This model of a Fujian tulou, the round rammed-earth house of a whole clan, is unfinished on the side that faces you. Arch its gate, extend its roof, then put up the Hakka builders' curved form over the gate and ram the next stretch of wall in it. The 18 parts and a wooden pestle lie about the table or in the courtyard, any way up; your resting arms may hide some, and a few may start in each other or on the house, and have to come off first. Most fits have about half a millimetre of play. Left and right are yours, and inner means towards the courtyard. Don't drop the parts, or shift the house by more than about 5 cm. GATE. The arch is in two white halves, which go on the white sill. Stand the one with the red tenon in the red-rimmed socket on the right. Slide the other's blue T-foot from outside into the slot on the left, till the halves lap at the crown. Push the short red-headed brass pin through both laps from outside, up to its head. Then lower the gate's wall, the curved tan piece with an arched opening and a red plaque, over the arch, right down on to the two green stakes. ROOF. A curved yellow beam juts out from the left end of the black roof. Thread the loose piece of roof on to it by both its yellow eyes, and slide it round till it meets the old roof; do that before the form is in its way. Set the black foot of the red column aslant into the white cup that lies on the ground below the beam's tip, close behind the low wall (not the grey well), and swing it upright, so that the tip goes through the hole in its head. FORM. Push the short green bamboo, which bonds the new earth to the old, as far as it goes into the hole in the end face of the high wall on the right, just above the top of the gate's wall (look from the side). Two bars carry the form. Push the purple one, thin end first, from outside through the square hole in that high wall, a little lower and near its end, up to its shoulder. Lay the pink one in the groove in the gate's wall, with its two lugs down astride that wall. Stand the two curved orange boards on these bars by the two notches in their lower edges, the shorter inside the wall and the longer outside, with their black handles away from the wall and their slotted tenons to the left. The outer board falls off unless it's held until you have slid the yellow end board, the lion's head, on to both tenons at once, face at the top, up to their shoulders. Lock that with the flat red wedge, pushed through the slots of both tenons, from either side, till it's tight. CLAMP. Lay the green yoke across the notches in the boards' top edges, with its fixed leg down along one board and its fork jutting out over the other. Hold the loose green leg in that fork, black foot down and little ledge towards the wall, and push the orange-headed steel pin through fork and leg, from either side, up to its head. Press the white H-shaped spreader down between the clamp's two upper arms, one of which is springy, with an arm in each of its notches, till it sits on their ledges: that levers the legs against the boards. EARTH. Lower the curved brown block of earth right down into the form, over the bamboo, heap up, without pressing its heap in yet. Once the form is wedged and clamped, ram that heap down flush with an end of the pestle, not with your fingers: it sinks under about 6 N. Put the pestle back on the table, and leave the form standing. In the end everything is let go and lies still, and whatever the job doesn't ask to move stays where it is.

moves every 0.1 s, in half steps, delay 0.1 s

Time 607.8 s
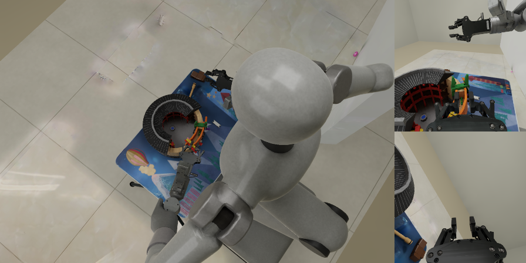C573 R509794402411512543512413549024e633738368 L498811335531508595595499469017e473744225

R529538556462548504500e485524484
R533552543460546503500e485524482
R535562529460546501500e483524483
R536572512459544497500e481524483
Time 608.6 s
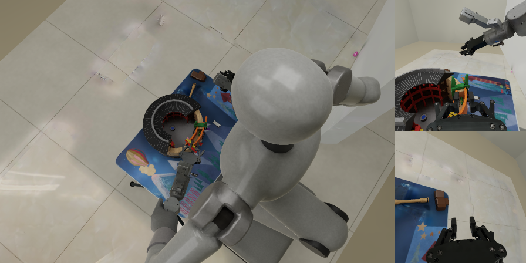C573 R525821413454553571551450570024e627747361 L498811335531508595595499469017e473744225

R515570433456524491500e479520485
R511562421456520491500e479518485
R506554414456516491500e482518487
R502546411458512493500e482516487
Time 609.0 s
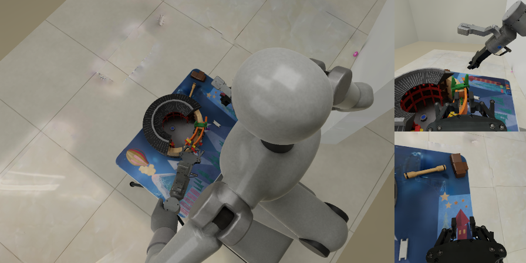C573 R529836398470577556561470574024e623751359 L498811335531508595595499469017e473744225

R496536412463510494500e482514489
R494528414465508494500e482514489
R491520418468504493500e484512490
R492512428473502494500e487510492
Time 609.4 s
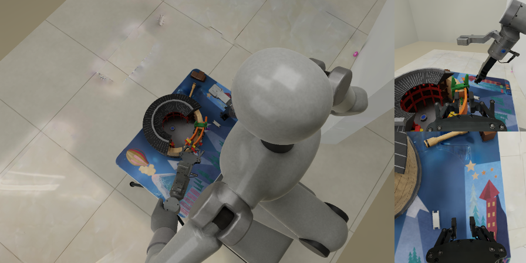C573 R529844380478591534565488575024e620754356 L498811335531508595595499469017e473744225

R492508437477500498500e489508494
R492504449482500499500e493506495
R494502463488500498500e493504495
R494498479494500499500e495504497
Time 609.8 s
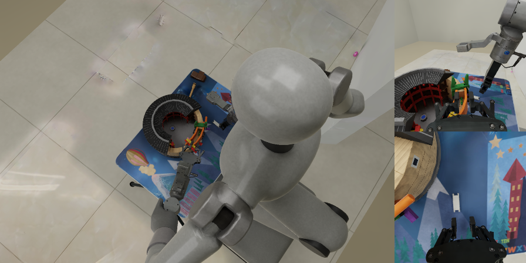C573 R528846368480596519566498575024e618755355 L498811335531508595595499469017e473744225

R496498490e498502498
R499498496
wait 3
R496506501
R494512503
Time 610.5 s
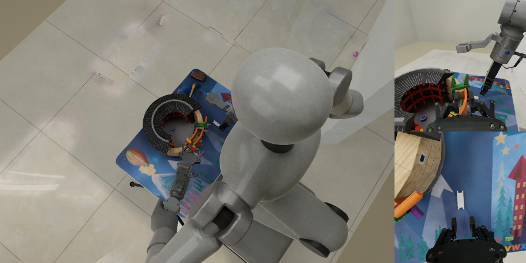C573 R527846367481597517566500575024e617756355 L498811335531508595595499469017e473744225

R493514505
R493512505
R493512505
R493512505
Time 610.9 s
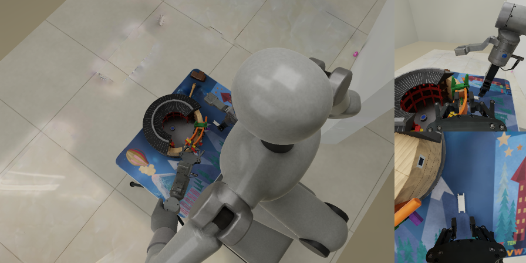C573 R526848367481597517565500576024e615757355 L498811335531508595595499469017e473744225

R495510505
R496506503
hold
hold
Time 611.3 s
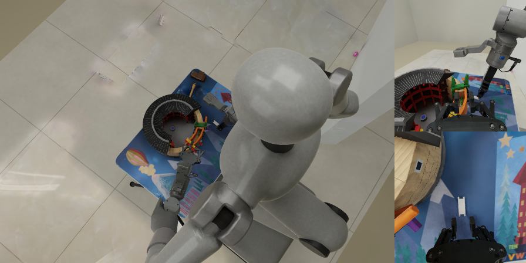C573 R525849368481597517565500576024e614757356 L498811335531508595595499469017e473744225

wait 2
R493512505
R489522510
R488524512
R491518510
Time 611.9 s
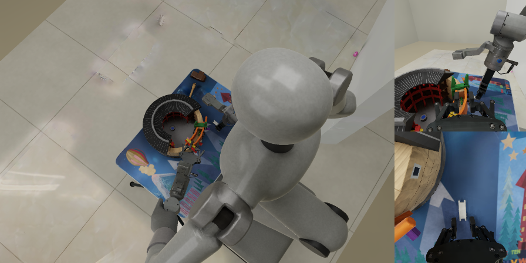C573 R524852369481597517565500576024e612758356 L498811335531508595595499469017e473744225

R491514508
R493512507
R493512507
R495512505
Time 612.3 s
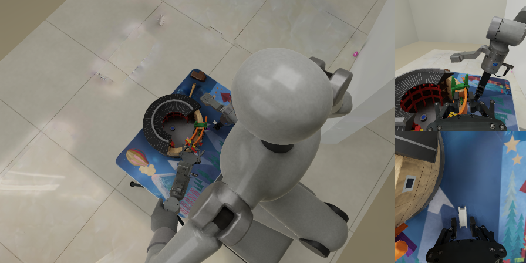C573 R522855371481597517566500576024e610759357 L498811335531508595595499469017e473744225

R495512505
R495508505500500500495
R496504503500500500495
R498502500500500500478
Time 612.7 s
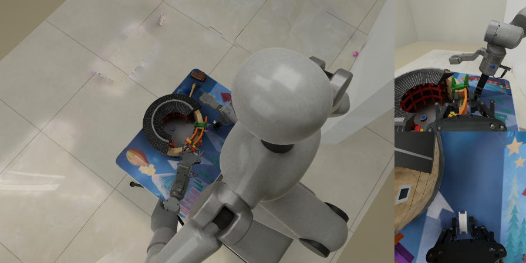C573 R521857371481597517566500576021e608760357 L498811335531508595595499469017e473744225

R500500500500500500480
R500500500500500500488
R500500500500500500488
R500500500500500500488
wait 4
R504478497500498502490
R507456495501498504490
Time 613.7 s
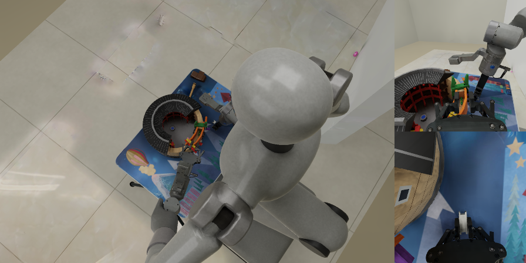C573 R521856371480596517565500576013e609759358 L498811335531508595595499469017e473744225

R507450495508486525490
R501452494515474544490
R512458488518466548490
R508460487518462550490
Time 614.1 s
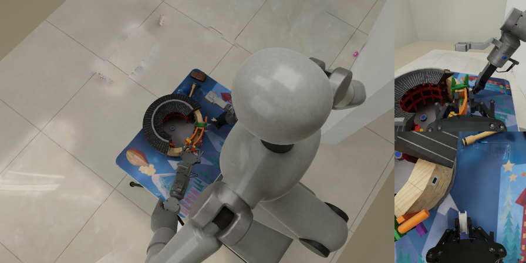C573 R519846371456587521555508583013e620752363 L498811335531508595595499469017e473744225

R508466489518458548490
R511472490518458546490
R509474494519456543490
R510476496521454543490
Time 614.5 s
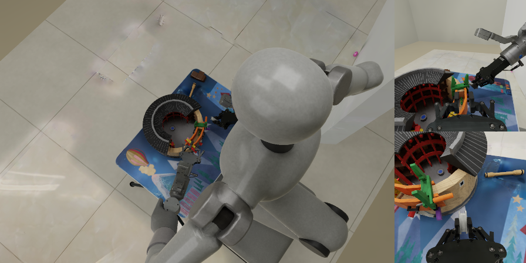C573 R518836369422561512523510597013e628742371 L498811335531508595595499469017e473744225

R506476501523452541490
R503478504525450539490
R499476504524448537490
R497478505526448534490
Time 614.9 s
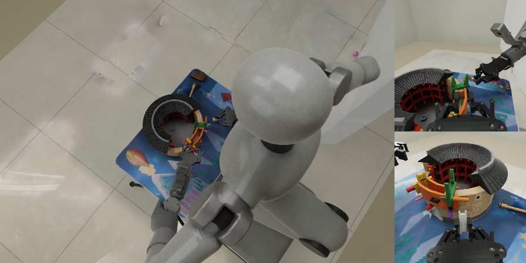C573 R519830366407533487485496599013e625742376 L498811335531508595595499469017e473744225

R493476505528448534490
R491476506530448532490
R489476506531448529490
R489476506533446527490
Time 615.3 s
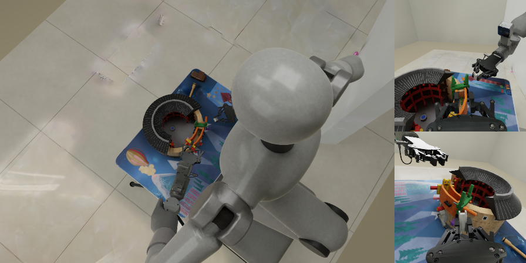C573 R519825365412517455452470583013e616746381 L498811335531508595595499469017e473744225

R488474504538448520490
R487484510521470515490
R489478508523470515490e416430615
R504494497514470512490e379426617
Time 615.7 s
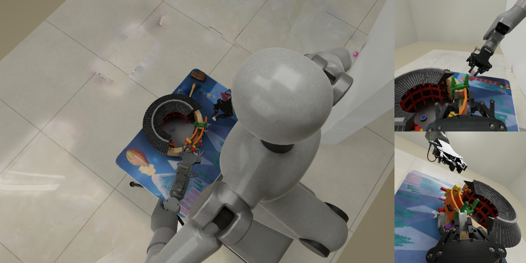C573 R517821365425517436437449559013e605745390 L498811335531508595595499469017e473744225

R503484508527456516490e386428598
R510480513541440518490e409430576
R497472521550438518490e441430558
R482468511548446519490
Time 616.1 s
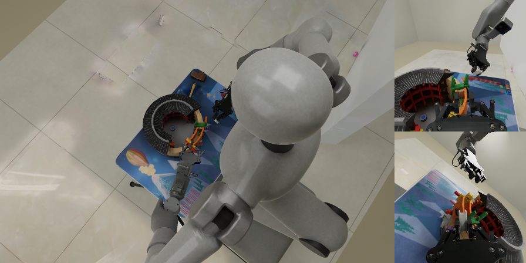C573 R518819363447526419429434526013e590734404 L498811335531508595595499469017e473744225

R484472501547450515490
R482470499547452515490
R481470497549452514490
R477472496549454512490e468436526
